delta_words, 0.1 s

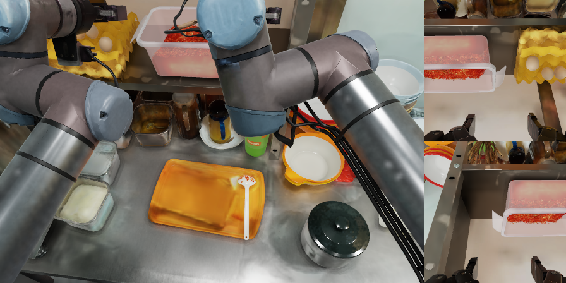R 46 336 577, 11 50 86, -99 1 13, 70. L -249 340 620, 12 49 86, -99 0 14, 70. Camera 957, -4 80 60, 100 5 0

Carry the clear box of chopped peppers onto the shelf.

R near 1 tipaway 0 open 1 L down 2 near 1 tipaway 0 open 1
